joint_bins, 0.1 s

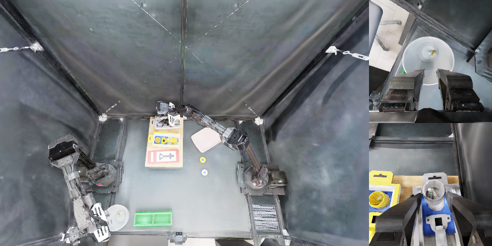R joints -36 42 -42 37 52 -52, 324 136 193, -1 78 -62, 100 3 1, 33. L joints -62 -17 30 1 78 87, -226 350 173, 2 1 -100, 87 50 2, 19. Camera -164 1 1135, 44 -2 -90, 1 -100 3

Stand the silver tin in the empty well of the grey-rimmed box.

127 131 124 130 130 126 0 128 128 128 128 128 128 83
